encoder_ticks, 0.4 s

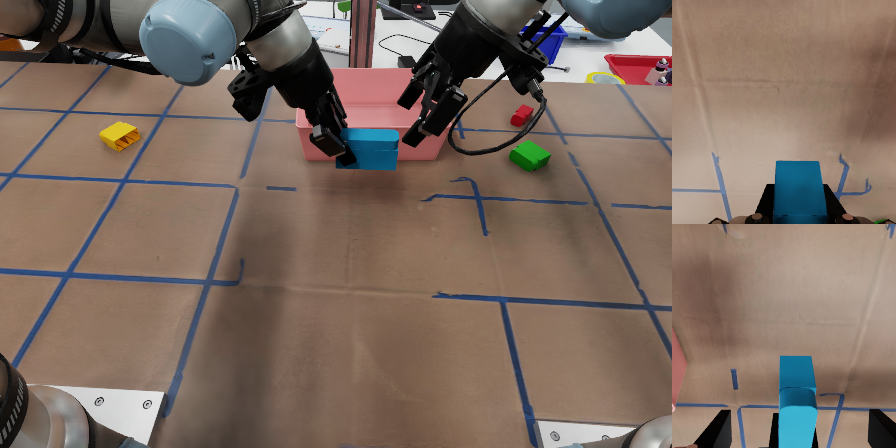R joints 97 -91 112 -116 -63 96, 443 -63 239, 0 46 -89, -100 -3 -1, 88. L joints -103 -96 -115 -52 63 -105, 441 17 189, 1 -47 -88, 100 1 0, 31. Camera -73 11 588, 67 3 -74, 6 -100 1
3151,1016,3323,733,1329,3142,88,881,961,739,1453,2764,858,31

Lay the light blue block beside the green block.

3152,1017,3326,730,1337,3156,88,881,961,739,1453,2764,858,0
